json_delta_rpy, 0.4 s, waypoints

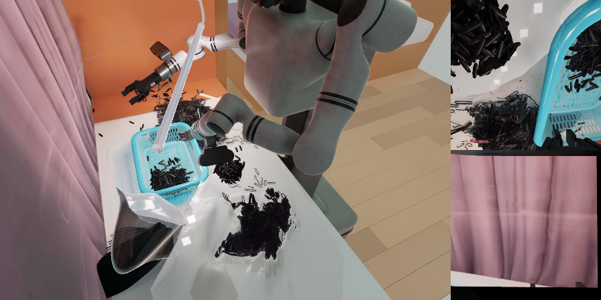R 417 -338 132, 92 23 -30, 24 -97 0, 62. L 278 -69 101, 11 -67 -74, 99 -2 16, 13. Camera 432 568 707, -29 -63 -72, -91 41 1

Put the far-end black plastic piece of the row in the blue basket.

{"left": {"position": {"x": -112.8, "y": 14.8, "z": -21.0}, "rotation": {"roll": 1.9, "pitch": 6.9, "yaw": -6.5}, "grip": 0.20}}
